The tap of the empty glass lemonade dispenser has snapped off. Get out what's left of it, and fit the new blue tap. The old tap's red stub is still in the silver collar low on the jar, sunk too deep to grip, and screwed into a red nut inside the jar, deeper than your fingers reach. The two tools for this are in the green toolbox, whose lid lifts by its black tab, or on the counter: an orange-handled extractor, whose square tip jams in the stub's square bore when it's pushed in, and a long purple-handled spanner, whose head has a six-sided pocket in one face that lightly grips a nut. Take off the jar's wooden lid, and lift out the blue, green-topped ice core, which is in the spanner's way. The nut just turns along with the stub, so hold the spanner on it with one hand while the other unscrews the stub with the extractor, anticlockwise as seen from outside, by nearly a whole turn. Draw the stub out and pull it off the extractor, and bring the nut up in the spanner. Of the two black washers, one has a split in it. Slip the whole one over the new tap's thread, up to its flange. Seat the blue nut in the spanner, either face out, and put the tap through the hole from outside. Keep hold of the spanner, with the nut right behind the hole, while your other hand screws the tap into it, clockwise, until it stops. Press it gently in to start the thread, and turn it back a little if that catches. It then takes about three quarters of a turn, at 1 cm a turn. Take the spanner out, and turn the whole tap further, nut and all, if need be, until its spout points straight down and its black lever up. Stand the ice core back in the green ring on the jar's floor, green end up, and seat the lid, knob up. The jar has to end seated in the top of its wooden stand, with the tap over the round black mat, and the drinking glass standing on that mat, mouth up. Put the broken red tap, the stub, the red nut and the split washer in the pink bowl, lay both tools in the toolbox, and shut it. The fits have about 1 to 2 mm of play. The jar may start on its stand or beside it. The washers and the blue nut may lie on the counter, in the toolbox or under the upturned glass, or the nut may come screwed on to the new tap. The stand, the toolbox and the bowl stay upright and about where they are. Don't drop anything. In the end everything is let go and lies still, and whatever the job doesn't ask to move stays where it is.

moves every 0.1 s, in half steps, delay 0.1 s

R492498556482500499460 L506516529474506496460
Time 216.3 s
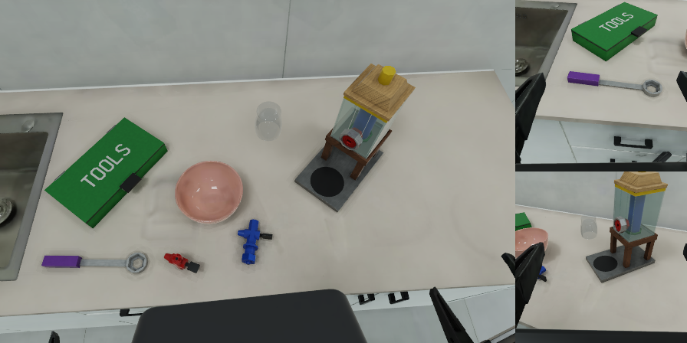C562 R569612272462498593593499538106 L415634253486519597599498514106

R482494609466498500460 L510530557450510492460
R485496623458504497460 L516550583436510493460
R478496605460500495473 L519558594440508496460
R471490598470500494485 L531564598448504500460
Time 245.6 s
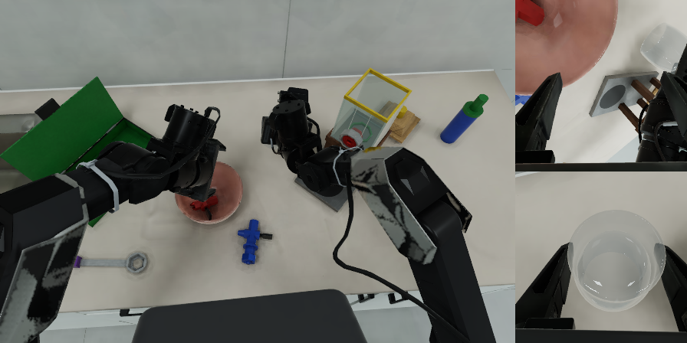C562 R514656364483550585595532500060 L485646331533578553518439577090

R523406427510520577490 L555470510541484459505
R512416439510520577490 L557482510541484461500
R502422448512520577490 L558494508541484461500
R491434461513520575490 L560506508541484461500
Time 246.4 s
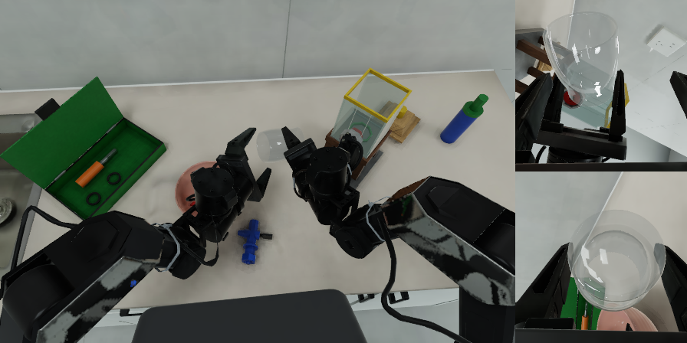C562 R517645345473532591542589482060 L503642336543524587470413539095

R495456510511500511490 L500492500
R495456510511502511490 L500494500
R495456510511502511490 L500496500
R495464508509500509490
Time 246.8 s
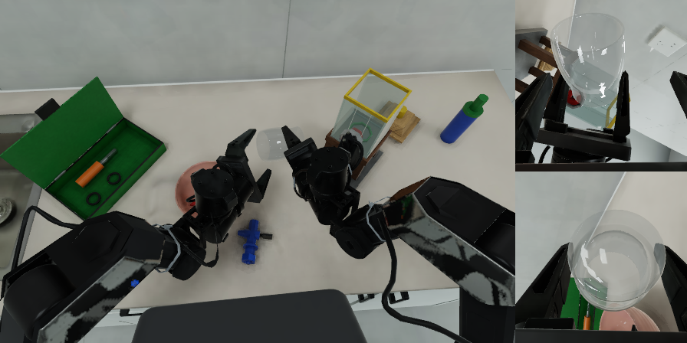C562 R517644345473529592541590483060 L503641336544523587469413539095

R496478504506500504490
R498490502
R498496500
hold
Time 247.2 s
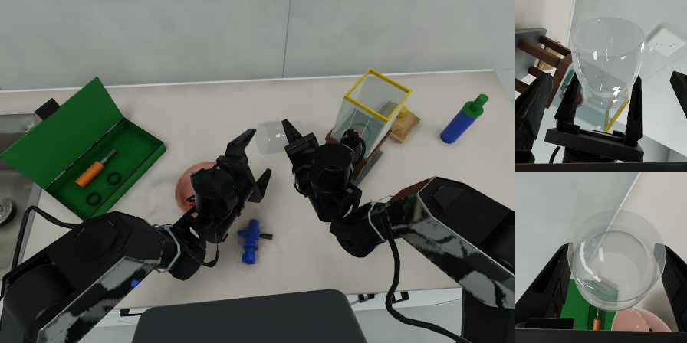C562 R517640346472526593538591486060 L503641336544523587469413538095

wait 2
L508504523
L519508545
L526514552
L522526550
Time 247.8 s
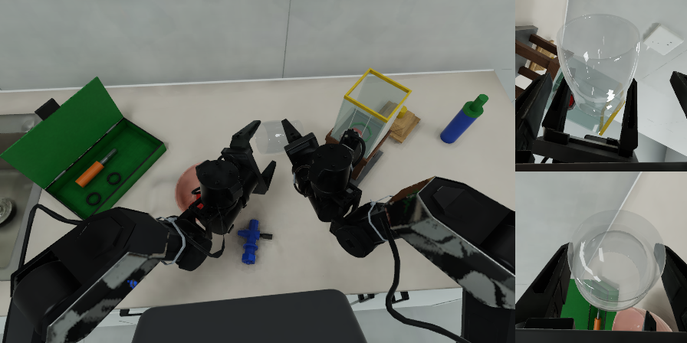C562 R516640346472526593538591486060 L506640341544521587468413537095

L517520537
L512514529
L507510519
L503510512
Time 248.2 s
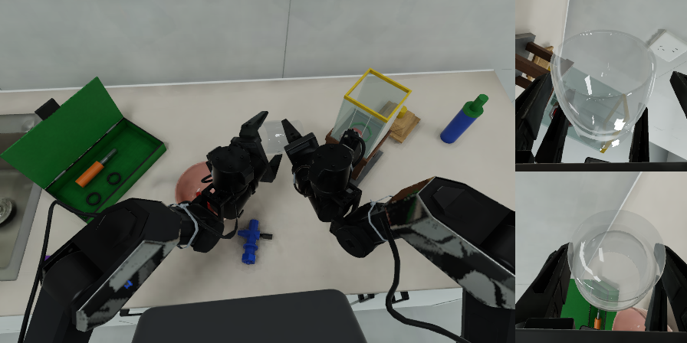C562 R516640346472526593538591486060 L509642347544522587468413537095

L500510506498500502460
L500510502498500502460
L500508502498500500460
R502506498 L496504504500498500460
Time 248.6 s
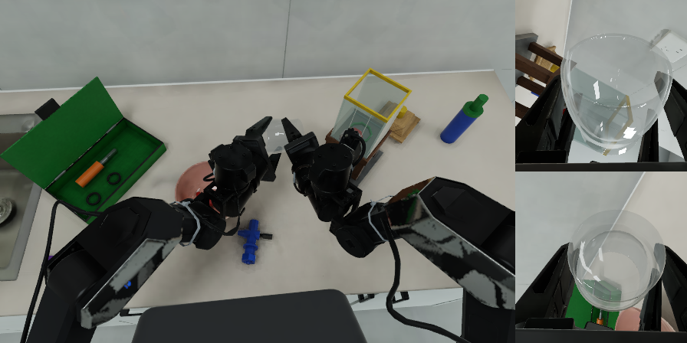C562 R516639346472525593537592487060 L510643348545523587469413539069

R502506500 L496502504500498500460
R502506500 L496502504500498500460
R502504500 L496502504
R502504500 L496500504
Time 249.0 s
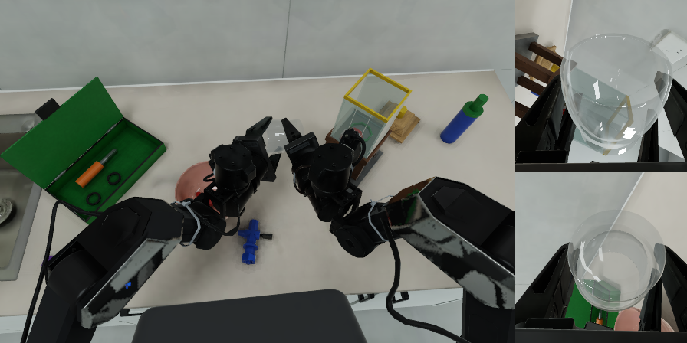C562 R516639346472525593538592487060 L510644348545523587469414539069

L496500504
L496500504
L496500504
L496498502
R500502500500500500518 L496500502
R500500500500500500518 L496500502
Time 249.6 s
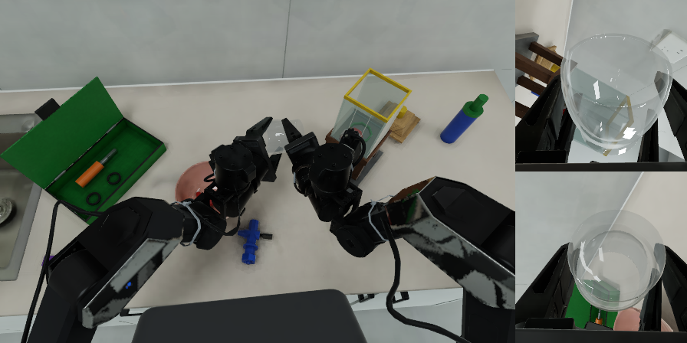C562 R516640346472525593538592487061 L510644348544523587468414539069

R500500500500500500515
L513492493502506498490
R500504500 L517484491502506496490
L513486493
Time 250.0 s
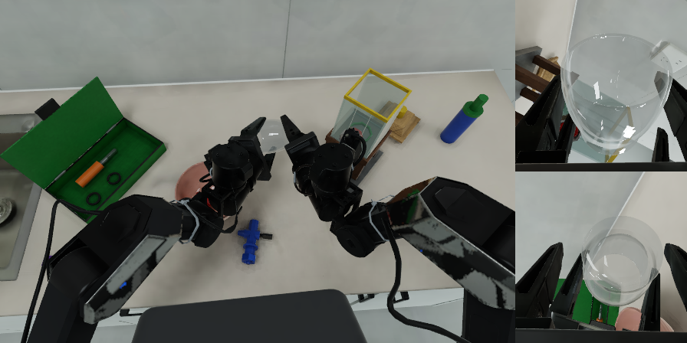C562 R516639346472525593538592487076 L507646349541524588469413539069

L508488495
R503496482 L504492498
R511490465 L502496500
R511472457
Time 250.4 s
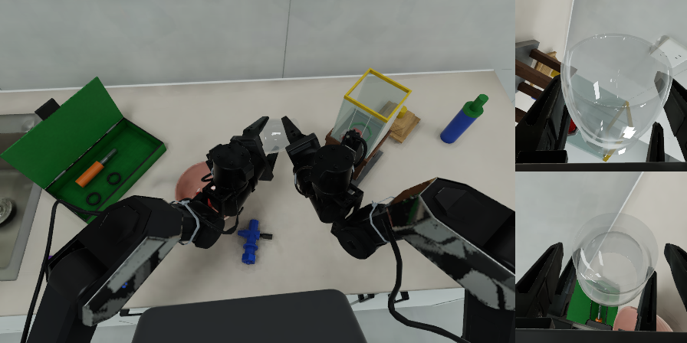C562 R518639343473525593538591486076 L509645349543523587468413539070

R511452459
R506420470 L518506495512506525490
R503398480 L535514490525510548490
R501374492504500504500 L545524485526512554490
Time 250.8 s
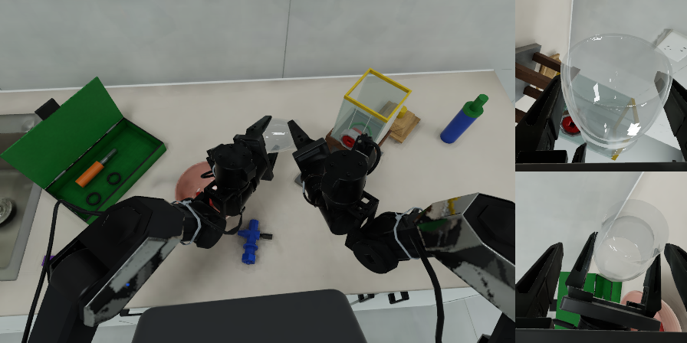C562 R519628338473527592540591485076 L511644348542522588485406530070

R500366496504500506500 L545534485524512556490
R500370498 L541532489526512556490
R500374498502500502500 L541528491526512556490
R498420498 L541528491526512554490
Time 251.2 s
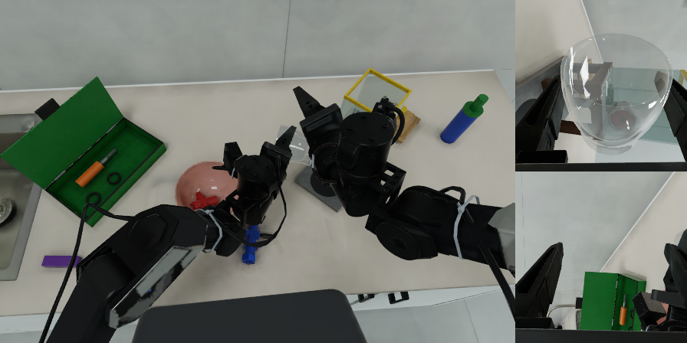C562 R519605337473526592539591485076 L520649346542522588527404510070

R498464498 L541528491524512554490
L541528489524510556490
R498508500 L541528489526510556490
R498506500 L541528489526512554490
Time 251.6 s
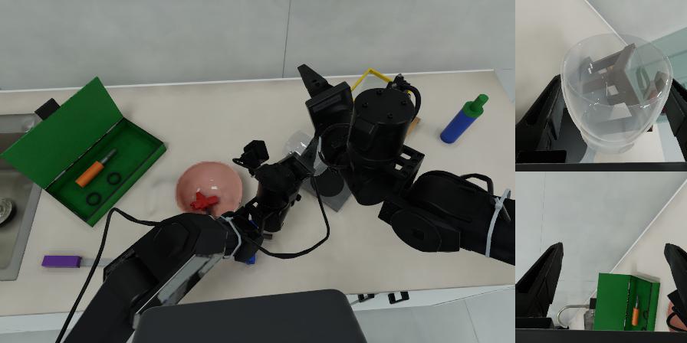C562 R520599337472524593537592487076 L527652344541521589559420492070

R498506500 L541530489526512554490
R498504500 L539528491526512554490
L541528489524512554490
L541530489526510556490
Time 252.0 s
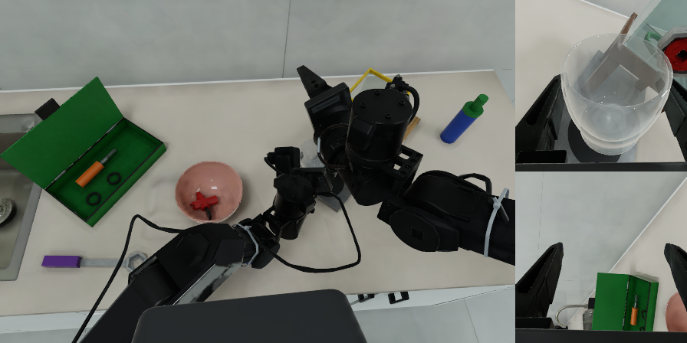C562 R519600337472525593537592487076 L534656342541519589584453471070

L541532489528512558490
L535534490521510548490
L527534492515506537490
L514530495508504523490
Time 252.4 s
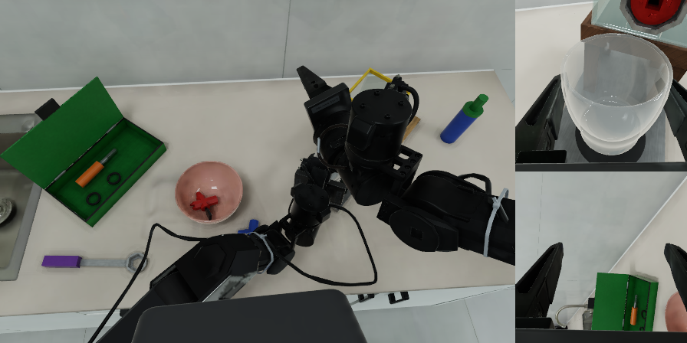C562 R519600337472525593537592487076 L542661340541518589591496459070

L508528497503502508490
L502524500
L500520502
L498512502500500502522
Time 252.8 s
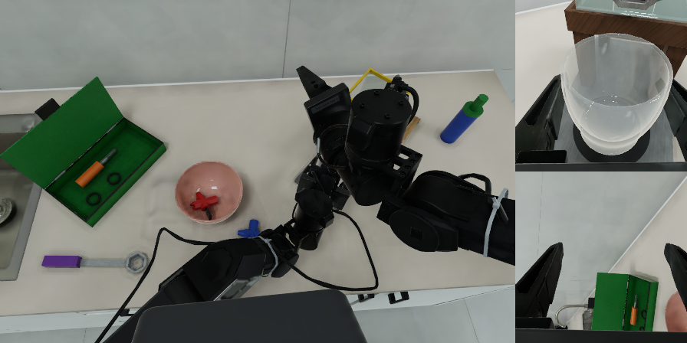C562 R519600337472525593537592487076 L544664340541518589591500458070

L496506502500498502522
L496506502500498502519
L496520500
L496528498496500506500
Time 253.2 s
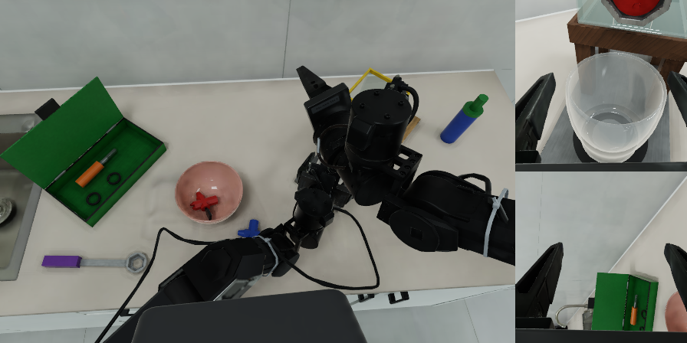C562 R519600337472525593537592487076 L544661341542515590591498458090

L496524498496500506500
L498520498
L498514500
L498508500
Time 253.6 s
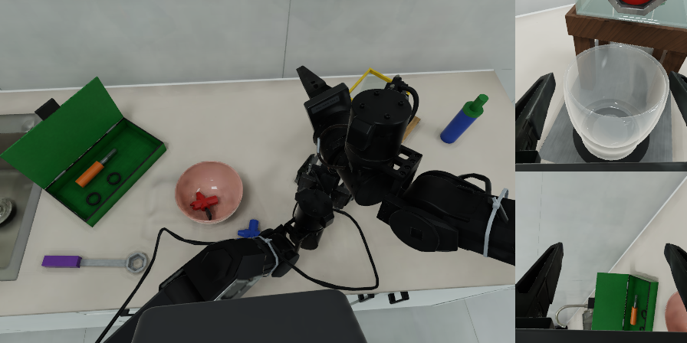C562 R519600337472525593537592487076 L544663340541517589591499458090

hold
hold
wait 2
L493494483
L484492467
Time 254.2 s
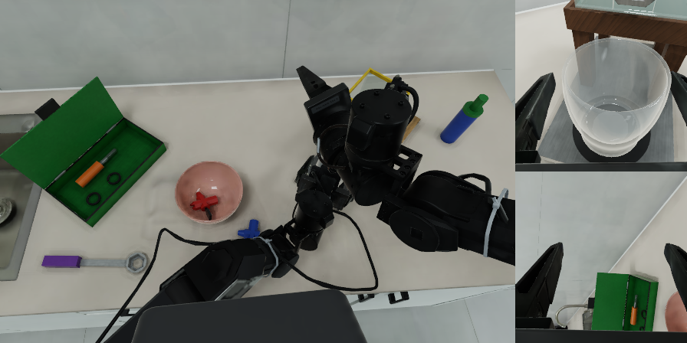C562 R519600337472525593537592487076 L543665339541518590591500459090

L476482450498502500500
L472472440496502500500
L456462437492502503500
L442458436485504507500
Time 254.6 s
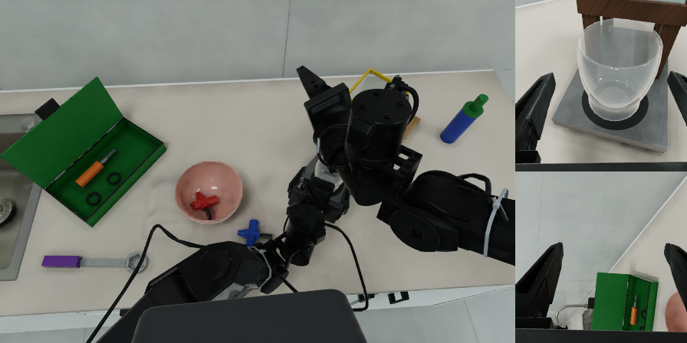C562 R519600337472525593537592487076 L537662331541520589591501458090

L420456448479502511500
L405456459473498510500
L392470474469492510500
L383480487469486508500
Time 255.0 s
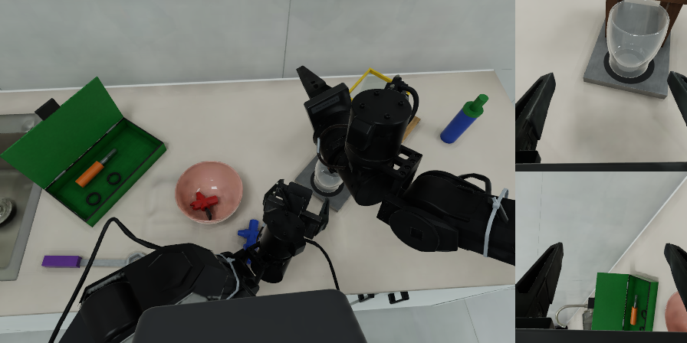C562 R519600337472525593537592487076 L520655320538539584591499459090

L376490497470480506460
L376494499468478504460
L377494503468474502473
L377494505470472502492
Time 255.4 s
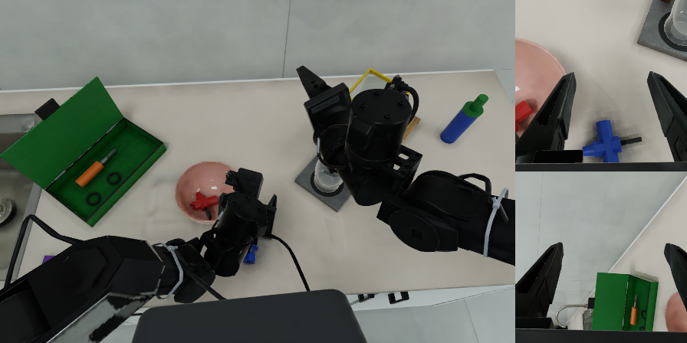C562 R519600337472525593537592487076 L499654319526557578596495471055

L379494509472468500500
L379496511474464498500
L379500515474460498500
L381500515474458498500
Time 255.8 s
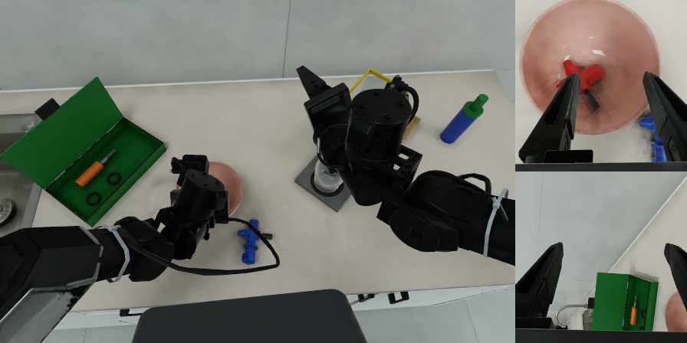C562 R519600337472525593537592487076 L472655320507574567600492499050

L380502517474456498500
L380504517474452496500
L380508521476450496500
L382512524476450496500
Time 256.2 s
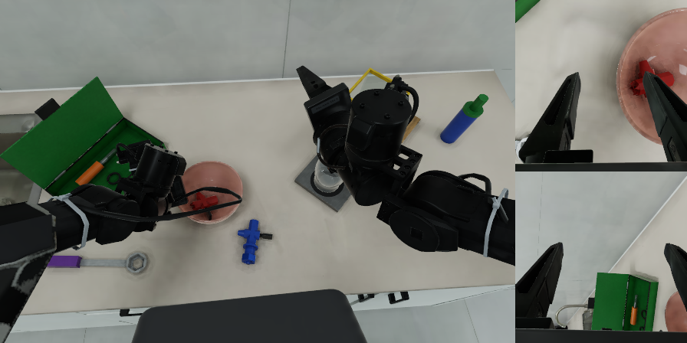C562 R519600337472525593537592487076 L449656323489585552594492532050

L382522526476446496500
L384524528476444496500
L395532539480450497500
L406538547484454497500
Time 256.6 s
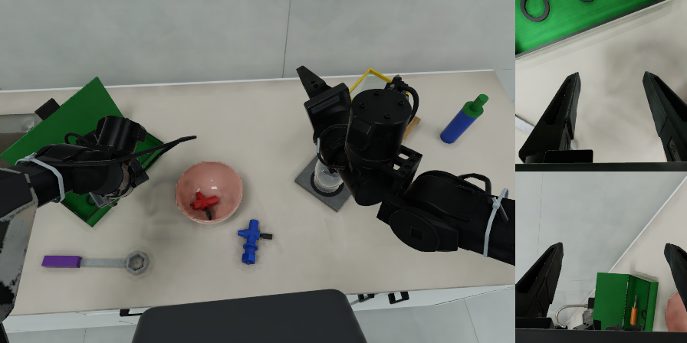C562 R519600337472525593537592487076 L430660327477591534579497562050

L433554561490462495500
L455564573494470496500
L478544549498484496500
L493520520
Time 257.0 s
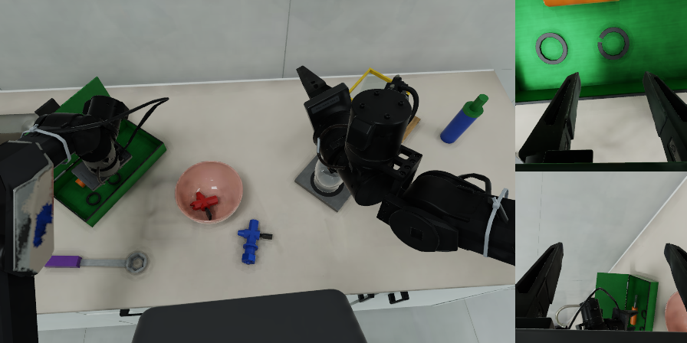C562 R519600337472525593537592487076 L418670338473594521562500578050

L498496502
L500492502
L500496502
hold
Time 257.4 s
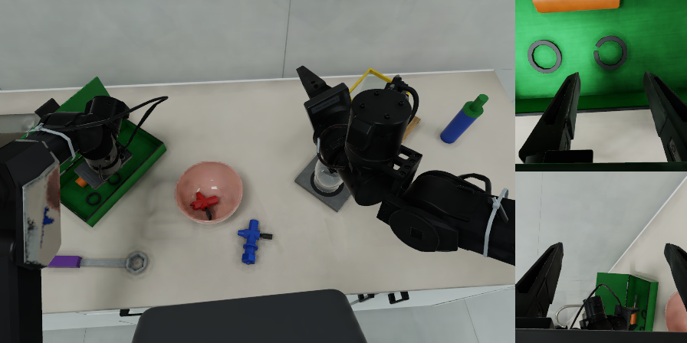C562 R519600337472525593537592487076 L417671339473594521561500579050

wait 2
L496514502498500502500
L492530501
L490546505
L488556503
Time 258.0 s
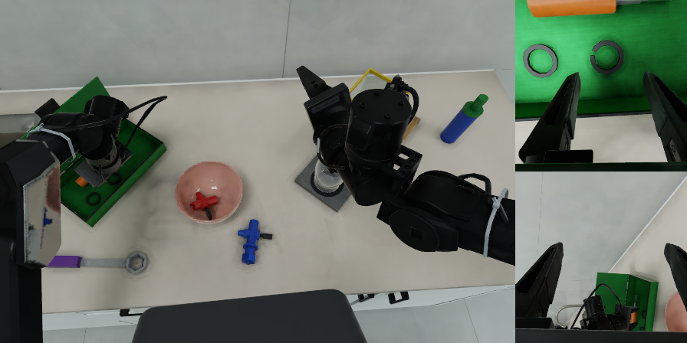C562 R519600337472525593537592487076 L417673340473594522561499580050

L490548503
L492536501
L496522502
L498516500
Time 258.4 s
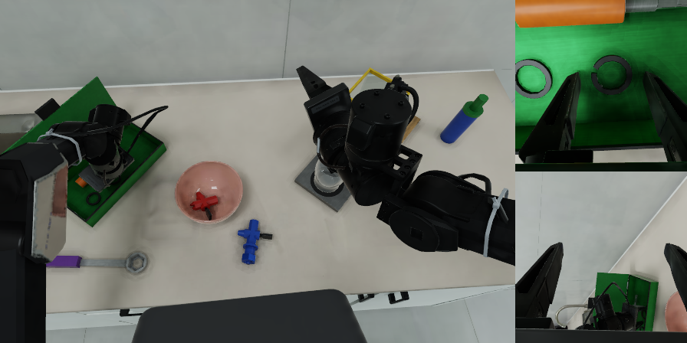C562 R519600337472525593537592487076 L415680341472594521560500580050

L498512500
L498510498
L498508498500502500471
L500506500500502500471
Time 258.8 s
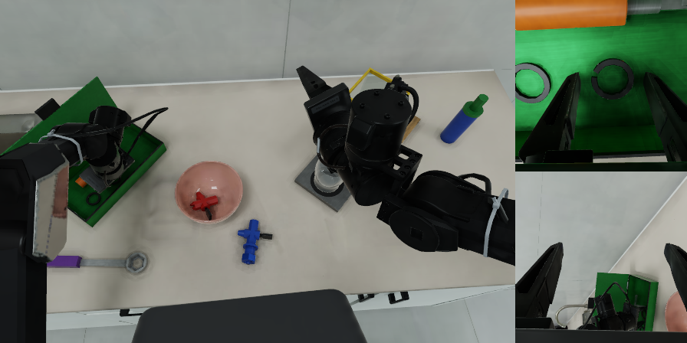C562 R519600337472525593537592487076 L414681342472594521561500580039

L500506498498500500483
L500506498498500500490
L500508498498502500490
L500506498498500500490
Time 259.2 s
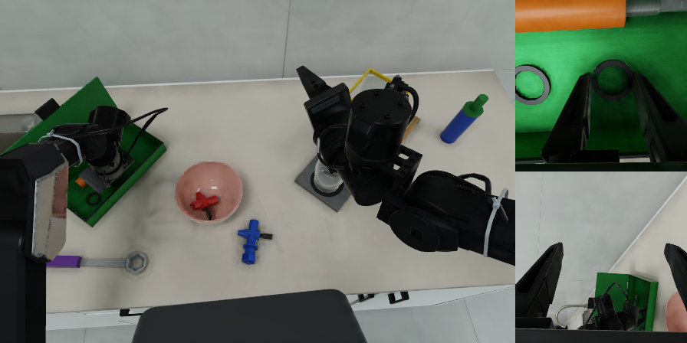C562 R519600337472525593537592487076 L414681342472594521561500579032

L500506498
L500506498
L500504498
L500504498
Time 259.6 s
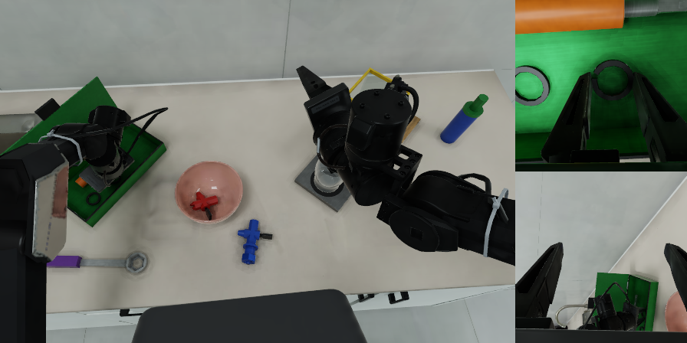C562 R519600337472525593537592487076 L414681342472594522561500579032

L500504498
L500504498
L500504498
L500504498
L502484500
L504466500502500500490
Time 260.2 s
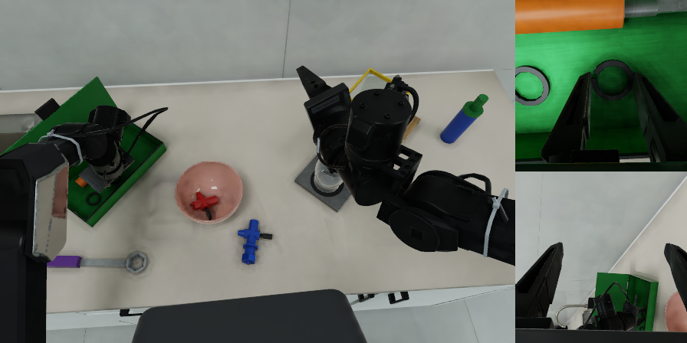C562 R519600337472525593537592487077 L414681342473594521561500579032

L506442502
L508422507506504500490
L519398509512508499490
L530388506514512499490
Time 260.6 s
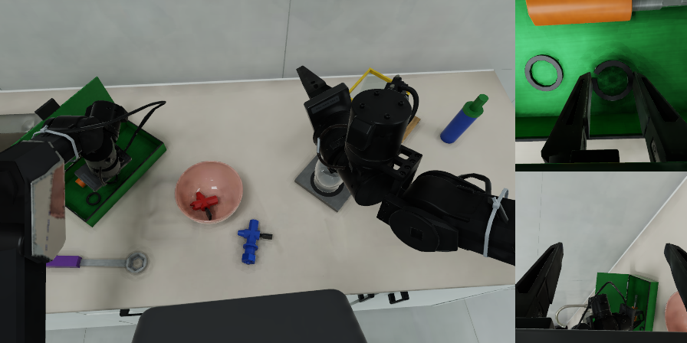C562 R519600337472525593537592487077 L414675340473594518561502579032

L558394498512522499490
L577402494510530497490
L599420485506538494490
L610432480506540496490
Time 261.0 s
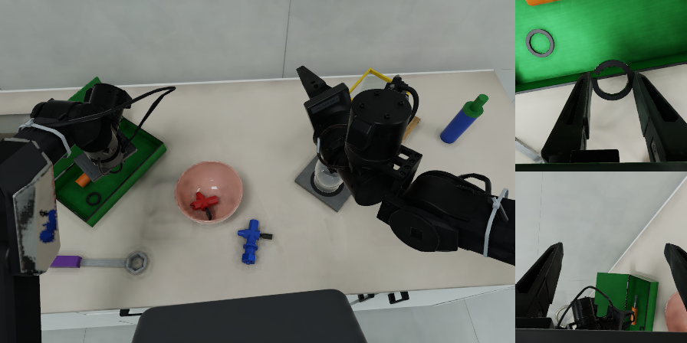C562 R519600337472525593537592487077 L425660338478594525573499569032

L616448476504544496490
L620456475500546496490
L616472472498544496490
L618482476500544496490
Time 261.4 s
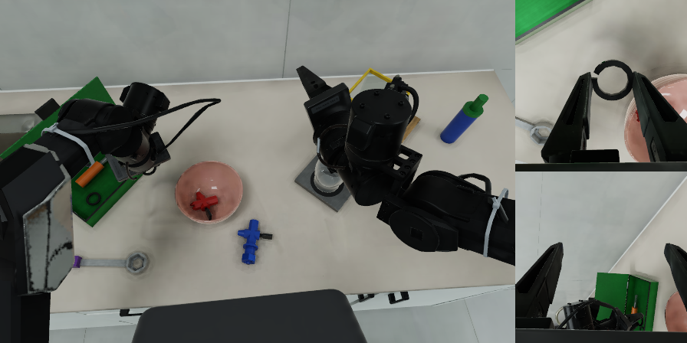C562 R519600337472525593537592487077 L447654333488595528590498544032

L606508478496540500490
L594526481494536500490
L565548487494524502490
L545558491496516502490
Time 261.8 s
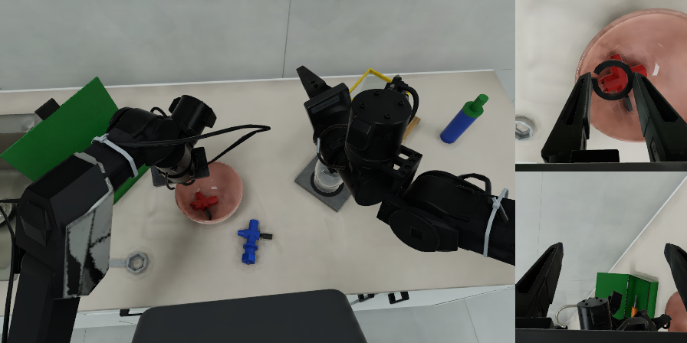C562 R519600337472525593537592487077 L466659329496597525598499520032

L522554496500508502490
L510546497
L506524500
L504510502
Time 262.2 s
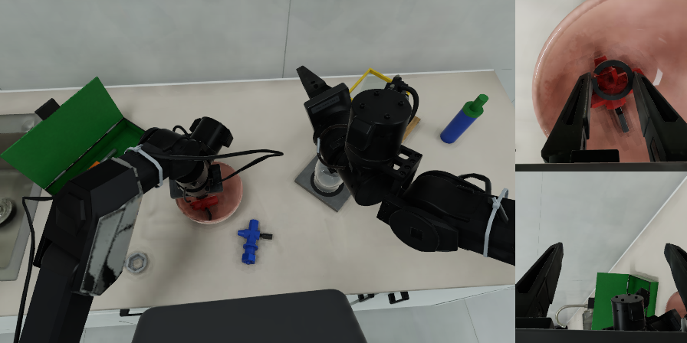C562 R519600337472525593537592487077 L470672327495598522599501516032

L506498504
L504494504
L502490504504502498516
L502490502502502500516
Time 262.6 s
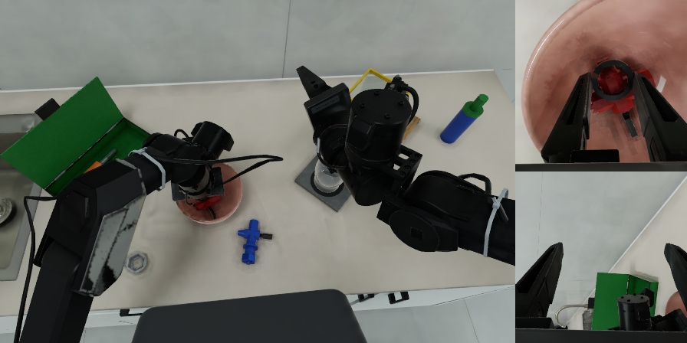C562 R519600337472525593537592487077 L470674328496597523599501515035

L502488502502500500511
L504488504
L502486504
L502488504
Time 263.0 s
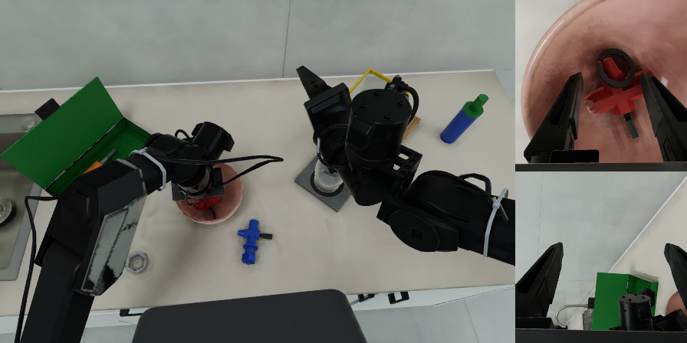C562 R519600337472525593537592487077 L470675327496597522599501515046

L502488504
L502488502
L502492502
L502492502
L502496500
hold
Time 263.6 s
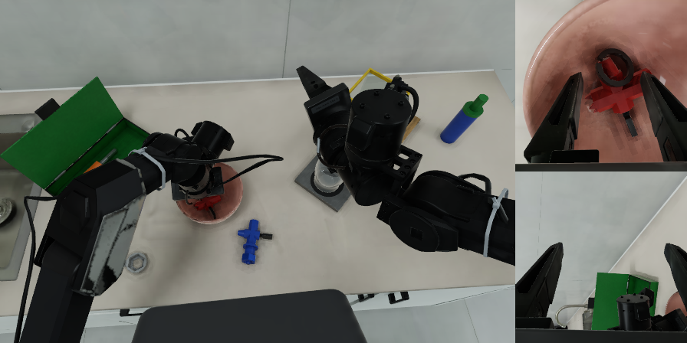C562 R519600337472525593537592487077 L470674328496597523599501515046

hold
hold
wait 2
L498464498
L498428496502498498500
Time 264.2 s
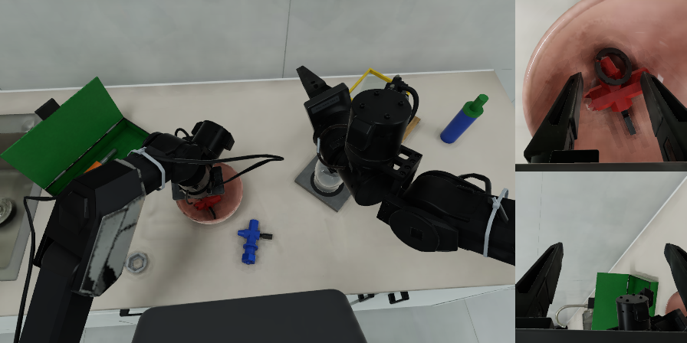C562 R519600337472525593537592487077 L470673327495598521599502515046

L488408493506490498500
L477410486506482498500
L450434470502470502500
L429450463502460504500
